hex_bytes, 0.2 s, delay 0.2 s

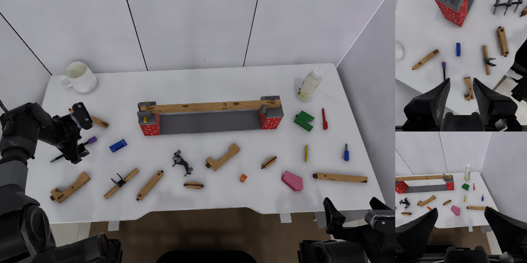R 336 585 104, -2 51 86, 100 2 1, 100. L -349 663 286, 7 99 14, 54 8 -84, 49. Camera 834, -2 90 44, 100 2 0

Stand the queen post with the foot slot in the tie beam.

8008008008008008000006BF86289C7C56FE77F806
